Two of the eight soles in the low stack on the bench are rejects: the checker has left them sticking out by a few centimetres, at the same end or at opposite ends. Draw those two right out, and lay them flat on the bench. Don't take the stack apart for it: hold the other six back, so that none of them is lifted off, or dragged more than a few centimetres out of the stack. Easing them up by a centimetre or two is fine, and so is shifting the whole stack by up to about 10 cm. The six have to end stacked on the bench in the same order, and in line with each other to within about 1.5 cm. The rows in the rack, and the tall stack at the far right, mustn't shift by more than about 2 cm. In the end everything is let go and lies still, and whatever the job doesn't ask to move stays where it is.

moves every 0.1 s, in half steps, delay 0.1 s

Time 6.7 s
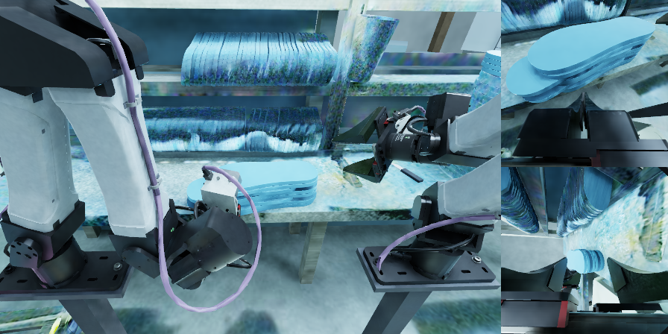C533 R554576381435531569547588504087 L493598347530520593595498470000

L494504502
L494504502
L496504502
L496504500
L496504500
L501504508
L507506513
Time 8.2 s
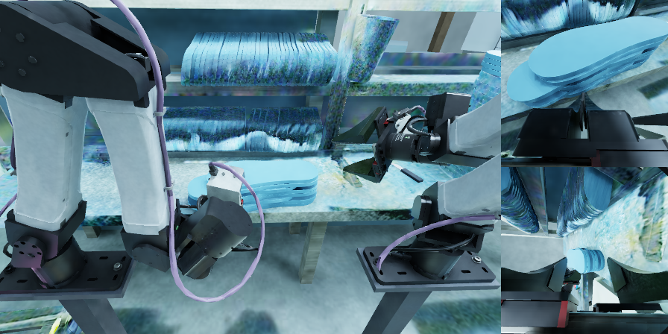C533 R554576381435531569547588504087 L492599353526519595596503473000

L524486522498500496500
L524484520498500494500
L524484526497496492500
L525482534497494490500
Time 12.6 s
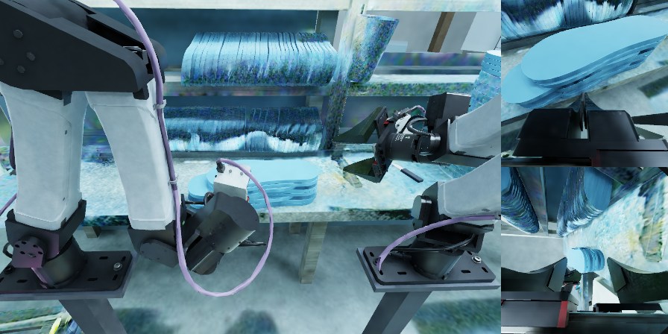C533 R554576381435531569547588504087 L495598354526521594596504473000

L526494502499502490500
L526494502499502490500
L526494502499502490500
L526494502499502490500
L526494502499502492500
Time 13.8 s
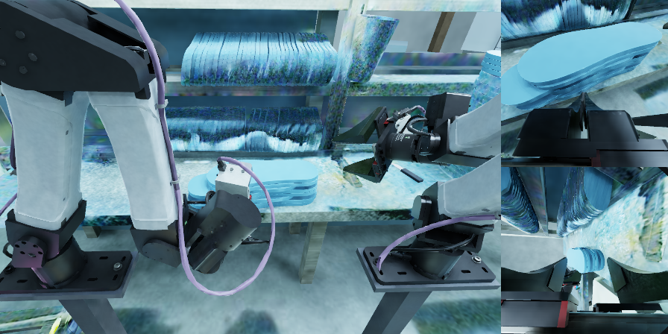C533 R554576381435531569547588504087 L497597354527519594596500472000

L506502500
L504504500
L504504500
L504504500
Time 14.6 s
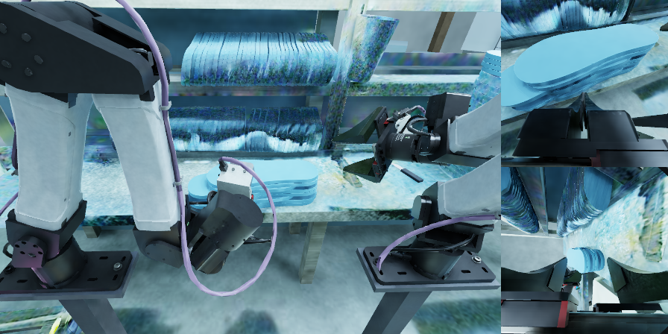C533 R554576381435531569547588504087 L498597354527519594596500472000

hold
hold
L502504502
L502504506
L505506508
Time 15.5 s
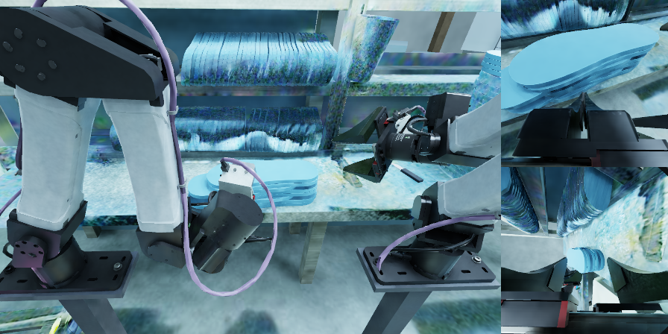C533 R554576381435531569547588504087 L499598355528519594596499472000

L502500524
L498498528496496504500
L494498529498494506500
L495498518498496506500
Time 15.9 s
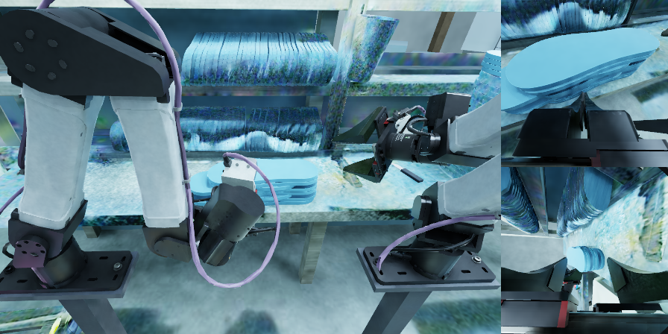C533 R554576381435531569547588504087 L500597358526519595596498473000

L497498518498496506500
L500500520498496506500
L502500524498496504500
L502502526498496504500
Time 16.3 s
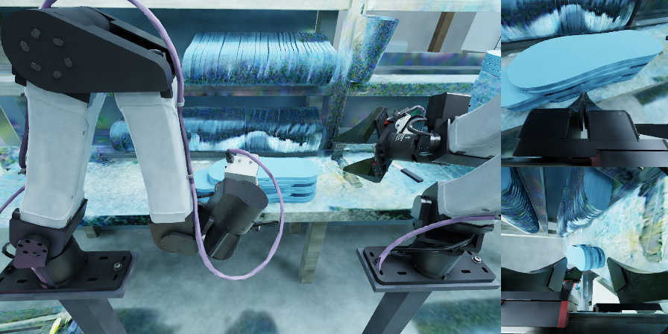C533 R554576381435531569547588504087 L501596361524519595597498476000

L502504526498494506500
L502506526498494506500
L501508518498496506500
L497510518497496508500
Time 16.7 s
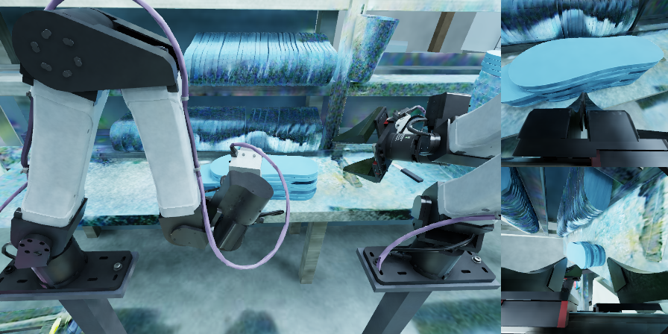C533 R554576381435531569547588504087 L502595364521518596598497479000

L498510520497496508500
L497512516497498508500
L497514518497496508500
L497514518497496510500
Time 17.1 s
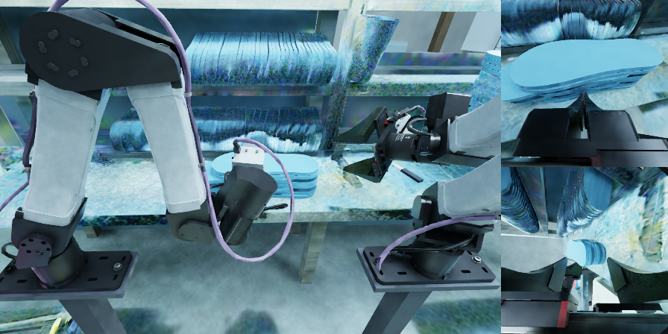C533 R554576381435531569547588504087 L503595367519518596598496481000

L497516518497496510500
L495516516497498510500
L493516511497500510500
L493516509497500510500
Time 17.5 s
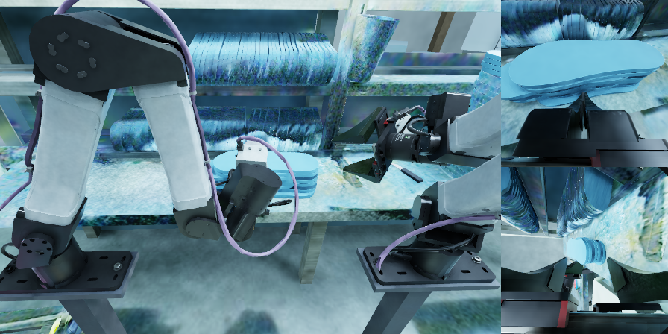C533 R554576381435531569547588504087 L504595369517518597599496483000

L490516499497500508500
L487516491497500508500
L487514483497500508500
L484514475497500508500
L482514479497500508500
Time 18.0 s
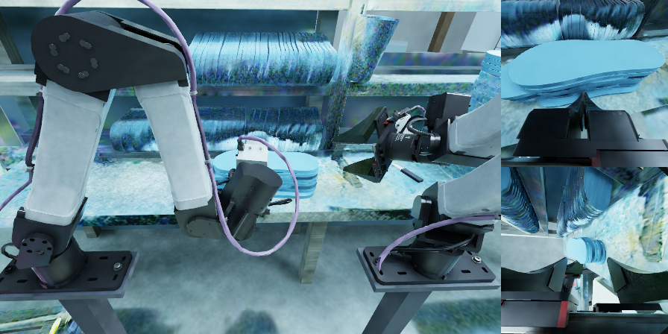C533 R554576381435531569547588504087 L504595369517518597599496484000

L482508475497500508500
L480504474497500510500
L476498470497500510500
L474494472497500510500
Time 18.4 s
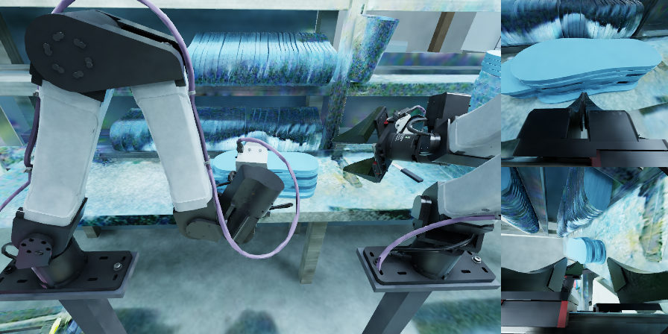C533 R554576381435531569547588504087 L504595367517518597599496484000

L472496480499500508500
L473494488498498506500
L477494492
L479492494
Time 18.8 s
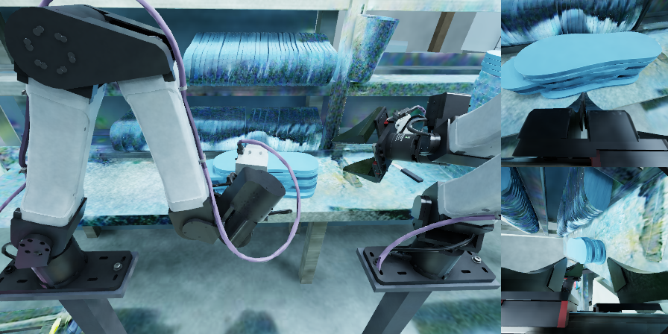C533 R554576381435531569547588504087 L503595365517520596598500482000

L483490493
L483490493
L483490493
L483490493
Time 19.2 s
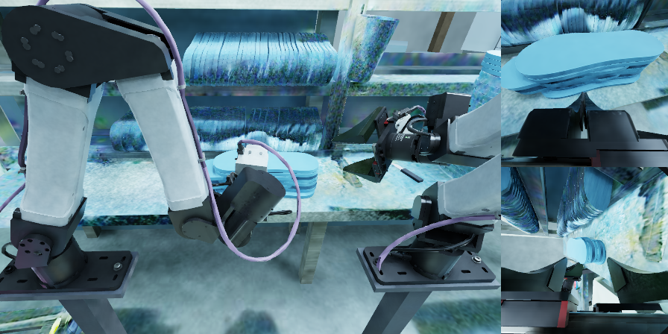C533 R554576381435531569547588504087 L503595365517521596598501482000

L483490493
L483490493
L485490493
L485490493
L488492495
L488496495
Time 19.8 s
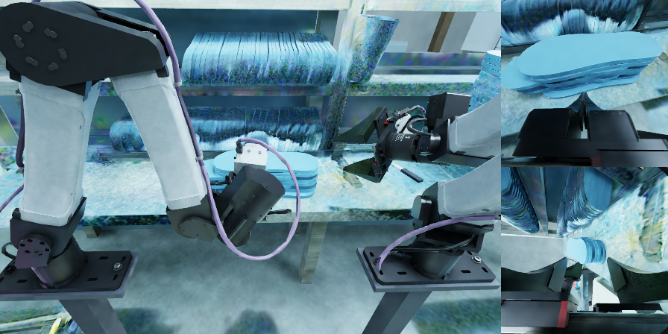C533 R554576381435531569547588504087 L502595365517521596598500482000

L488496495
L488496495
L488496495
L488496495
L490494497
L492494499
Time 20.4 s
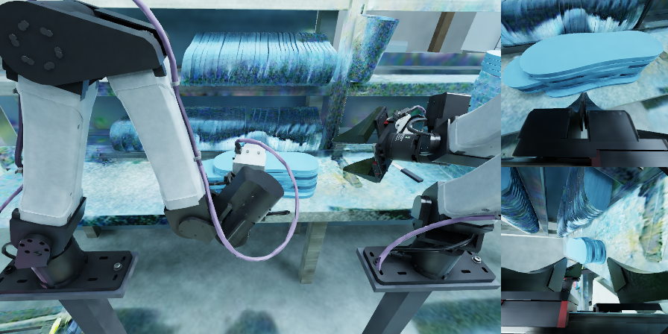C533 R554576381435531569547588504087 L501595364517521596598500482000

L494496500
L496500500
hold
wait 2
R498498498498500502460 L488492495495502490500
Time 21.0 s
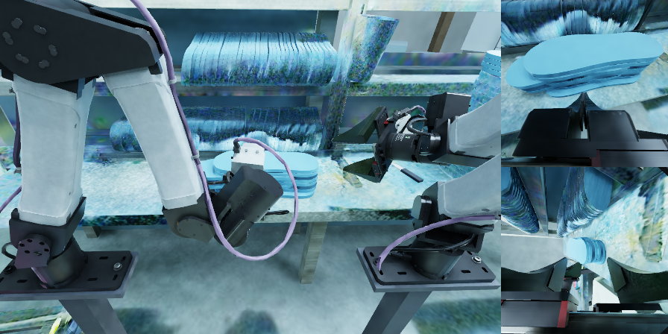C533 R554576381435531569547588504087 L501594364517521596599500483000

R494498494498500502460 L479482490488504481500
R487494491498498504460 L465470487480508472500
R481492487496496504460 L465464485473514464500
R475496484493496507460 L455470488469518462500
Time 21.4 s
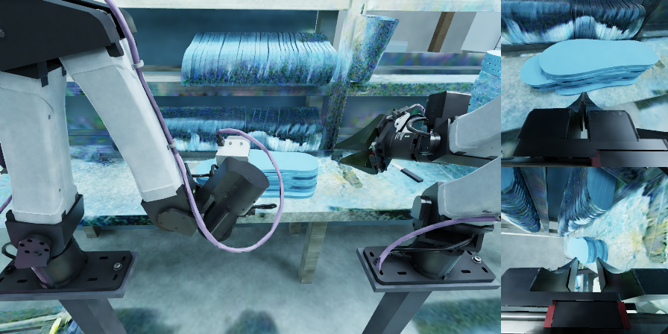C533 R553575380434530569546588506031 L496589363519522596598490483000

R469500482489496509479 L445478492465518463500
R462502481487498509500 L444484498463520463500
R459506483485498509500 L446486498463524463500
R451508484485498509500 L448494502463528465500
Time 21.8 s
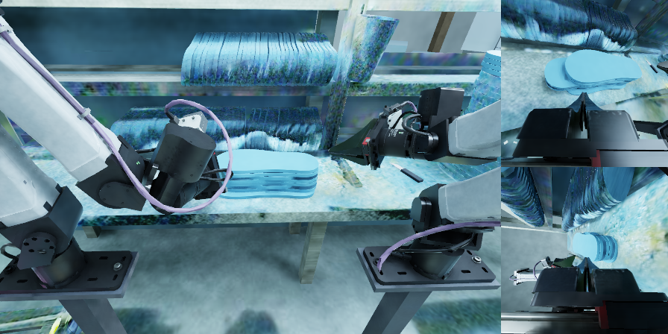C533 R546572378428528564542590508000 L484581364529528592592465482000

R445514488483498507500 L452500502461532467500
R437516495484498503500 L456510505461536467500
R434520501484500499500 L462516503459540465500
R433520515487502493500 L470526500459546463514
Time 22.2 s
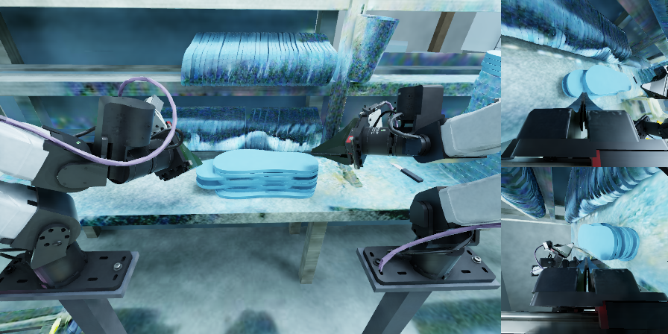C533 R534571374421529554539592507000 L469576371535532588582443488000

R434514527491502487500 L482524499461552459510
R437506543499504482500 L496524500468554452518
R442504547503504482500 L508520505476556450509
R465510539503508484500 L528488504497550456506
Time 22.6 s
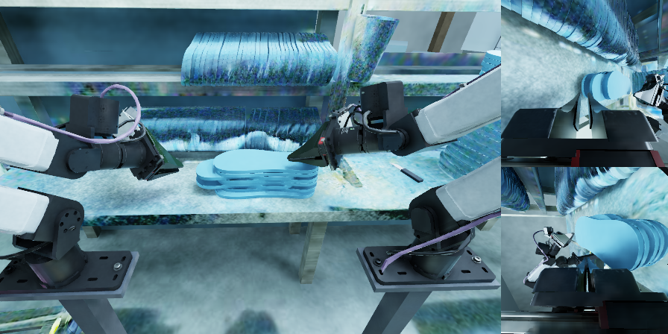C533 R521574374419539545544590502000 L456586375545547576569428504017

R478518532499508484500 L535468513511546457505
R486518527499508484500 L534456525523540460505
R484520521497504484500 L520472530517532465500
R491522515497504486500 L516466529520524472500
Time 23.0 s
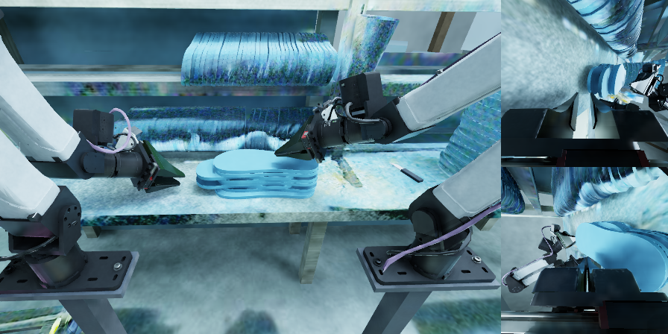C533 R515574378421543545549587503000 L457593374561547563556417508024

R497526510497504486500 L520456530524522474500
R501528508497504486500 L520462528520520474500
R499526508497504486500 L516476521514518475500
R499522510499504488500 L513478517512516477500
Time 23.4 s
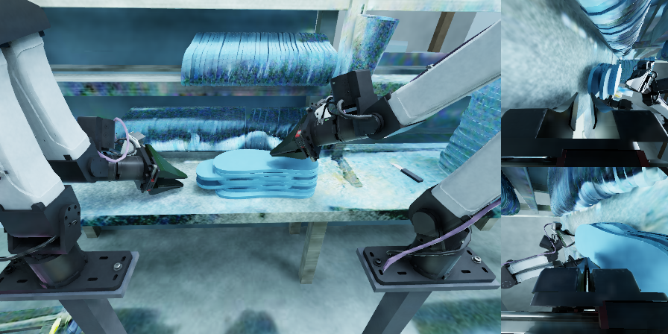C533 R513575379422545543551586502000 L458594376568542560548412506024

R501520508499504488500 L511474517514516479500
R503522508499502488500 L513476517512516479500
R503522508499502488500 L513480515510516477500
R503522508499502490500 L513484511508516477500
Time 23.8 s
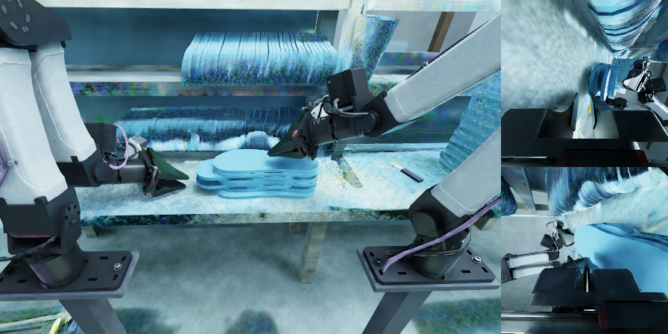C533 R512575379423547543553585502000 L459596377572538558542409508024

R504522506499502490500 L509480509511514481500
R504520506499504492500 L507472509513512487500
R506518506499504492500 L505472508515512489500
R506516506499504492500 L504476506513512491500
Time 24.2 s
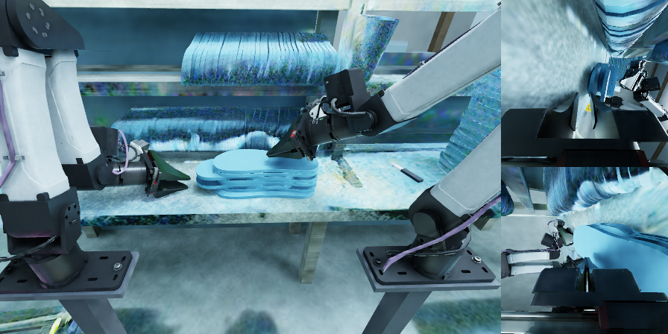C533 R511576379423548542554584502000 L460597377575535556537408509024

R506516506499504492500 L504476506513512491500
R506516506499504492500 L504480506511512493500
R506516506499504492500 L504480506511510493500
R506516506499504492500 L504480506511510493500
R506516506499504492500 L504480506511510493500
R506516506500504494500 L504480506511510493500
R506516506500504494500 L504480506511510493500
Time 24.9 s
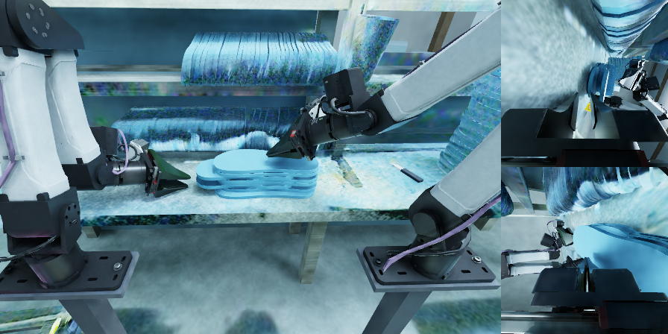C533 R511576380424549543554584502000 L460596378575534556536407508024

R506516504500502494500 L504482504511510493500
R506514504 L504488500507508493500
R506512504 L504496496502506496500
R506512504 L502498496
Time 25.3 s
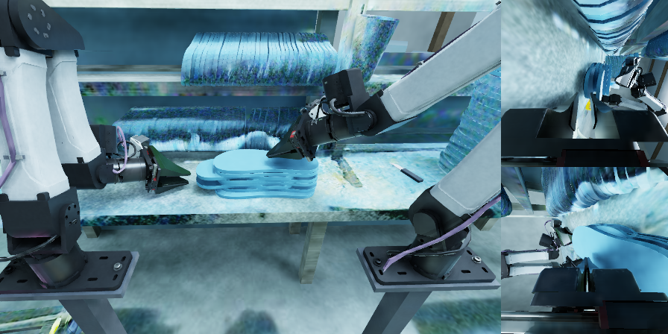C533 R511576380424549543555584501000 L460594379578530555534406502024

R506512504
R506512504
R506512504
R506512504
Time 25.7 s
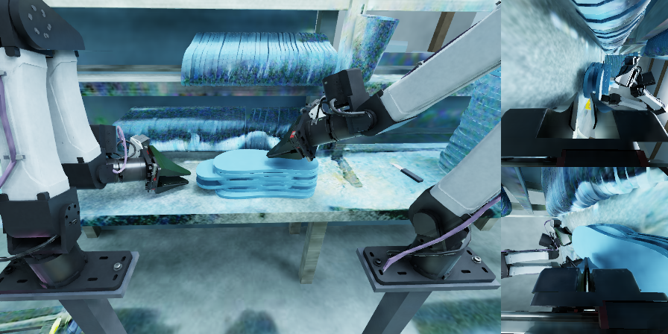C533 R511576380424549543555584502000 L461593379578529555534406502024

R504510504
R504508502 L502502496
R502506502 L502504496
L500504498
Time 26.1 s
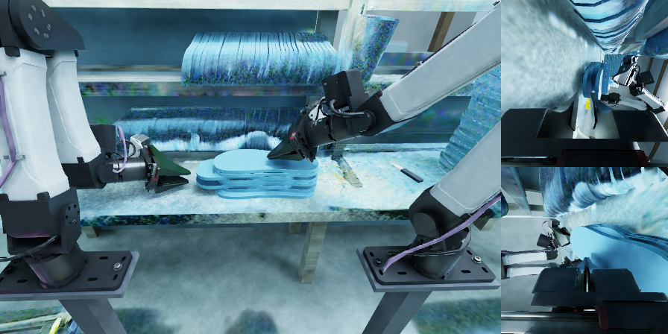C533 R512578380425550543556583501000 L461593378579529554533406501024

L500504498
L500504498
L500504498
R502504504 L516510501
R500508506 L532516501500500500500
R500516506 L541516505
R500518506 L543508511506496502500
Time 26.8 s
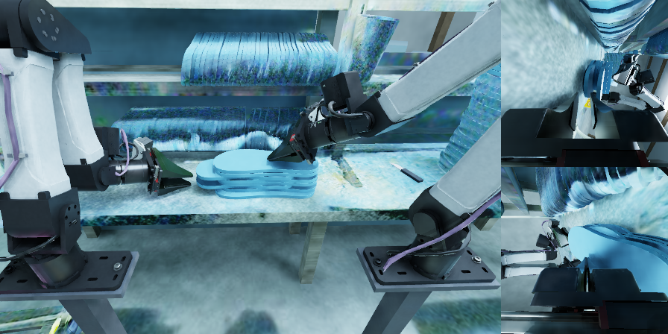C533 R512579380426552542558582500000 L463595377580529552532405503024

R500514506 L534500521510492503500
R500512504506500504500 L530500524510490503500
R504514498 L522502522506488504500
R506514496 L514504519504488504500
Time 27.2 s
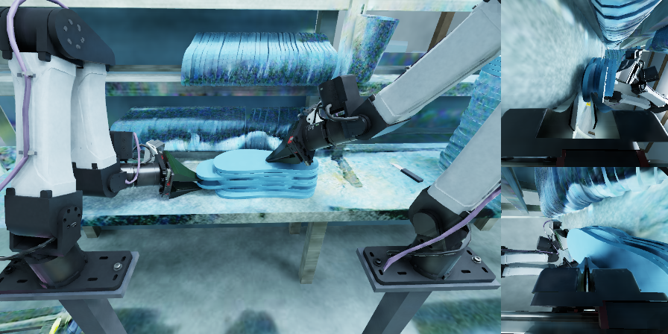C533 R511581381425551543557582501000 L470596377582529550532405501024

R507514491 L505494516504488504500
R509514491 L501484516504490502500
R513512489 L499470514504490500500
R517508487 L499456512504490500500
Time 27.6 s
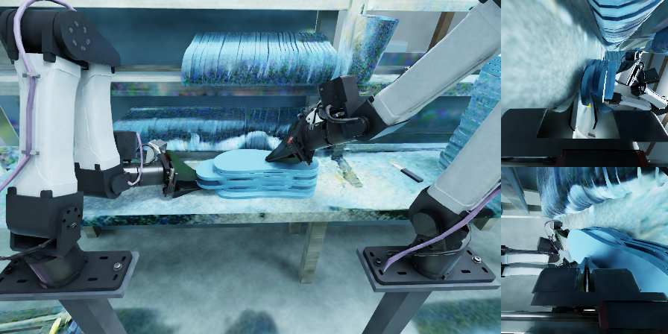C533 R511581382425550543556583502000 L471596378581528552532405501024

R523506482 L501440508504488498494
R528506478 L502432504504488494495
R528508476494500496500 L504438498500490494495
R526512474492498495500 L506450496497490492500
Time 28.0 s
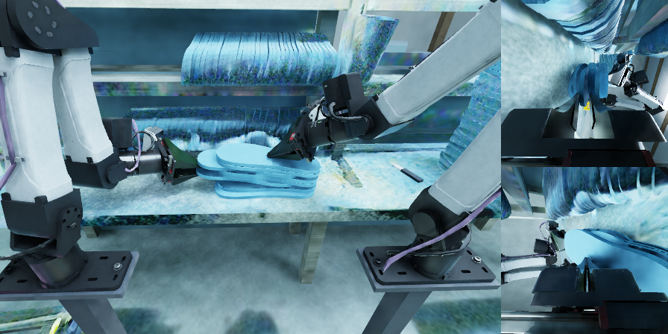C533 R512578383425547546555583504000 L471586380580524555530405498020

R522516474490498495500 L504470496496490494481
R520520472488498495500 L504484496496490496482
R518524474488498495500 L504488498500492498491
R516524475488498495500 L502490498502494500491
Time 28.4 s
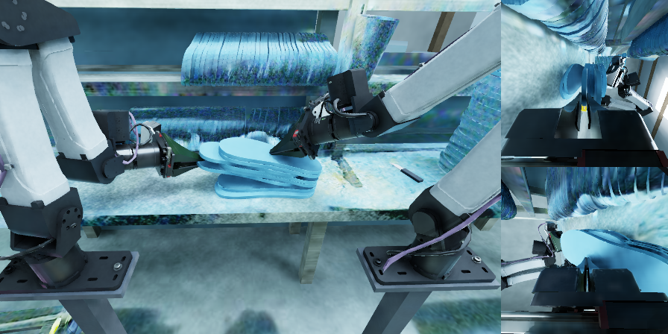C533 R513576383425547547555583505000 L471582380579523557527404501010

R516526475488496495500 L496490498504494500492
R514528475488498495500 L490488499504494502492
R514532475490498495500 L474486496504494502492
R512536475490498495500 L459484493504496502492
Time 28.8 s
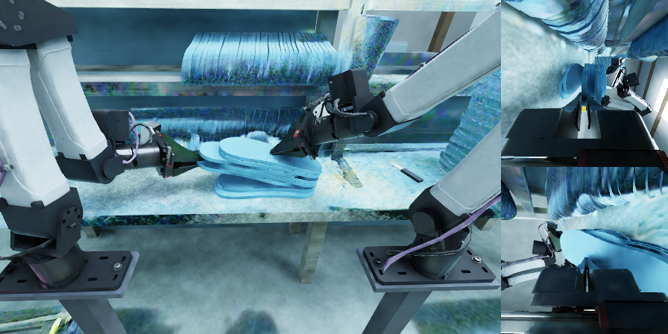C533 R514576382425547546555584505000 L471581379579523557526404503010

R512536475490498495500 L439480493506496502492
R510536473488498495500 L431482489506500504492
R510536475490498495500 L430478481504504504492
R508534477490498495500 L436476475504510502492
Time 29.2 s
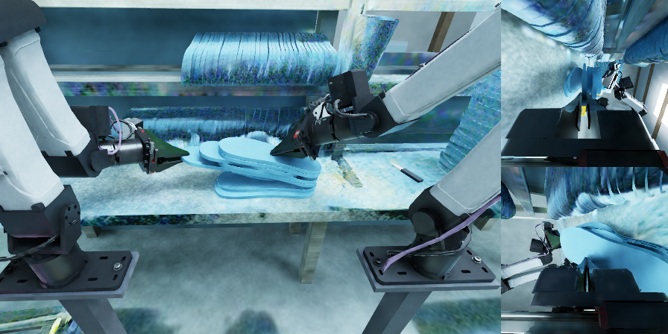C533 R514577382425547546555583505000 L460579381575523562527404504009

R508532479490500495500 L438474475504512502492
R508530479492500497500 L438474477502514502492
R506534477492500497500 L436476475502516500492
R502536478492500497500 L437482471500516500492
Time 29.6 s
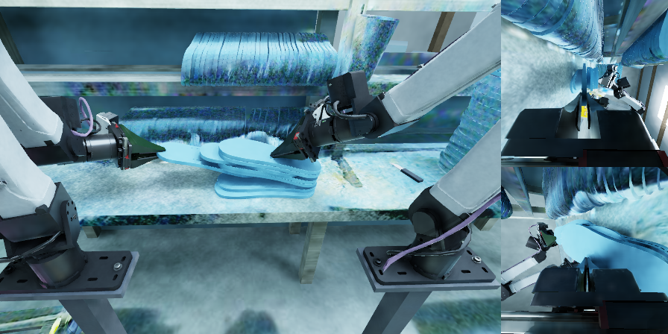C533 R514578382425548545556583503000 L446576381572525564530405503009

R498534480494500496500 L439488463498518496492
R499532482 L445488458495518492492
R499532484 L450490454493516491492
R499530486 L456488451493514491492
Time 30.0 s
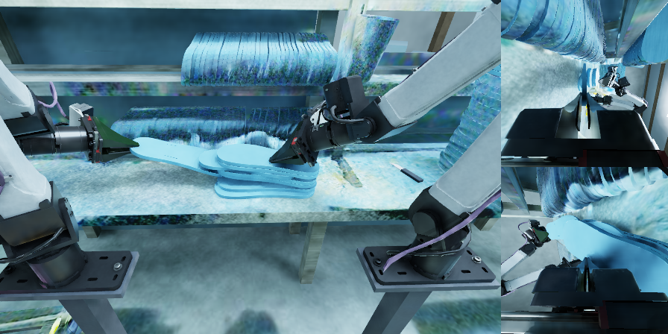C533 R513581380425550544557582503000 L430574382572527564535406500009

R497534488 L456486453493512493492
R497538488 L452482458496512494492
R499528488 L458480457493510491492
R505524486 L467482459491510491492
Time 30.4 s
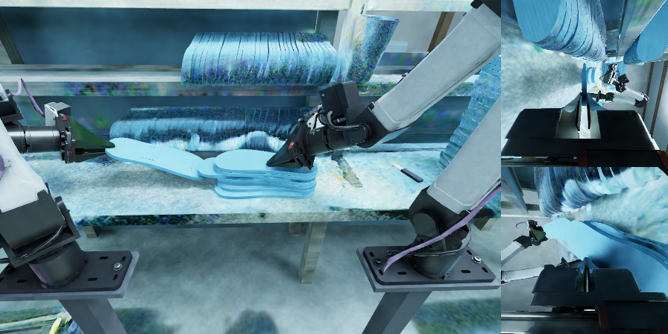C533 R511583381425549544556583504000 L416574381572528563538407498009

R509526483494502498500 L491486461489510489492
R509526483492502499500 L497486466487510489492
R509526483492502499500 L498486470487508487492
R511526481492502497500 L500486474487506487492
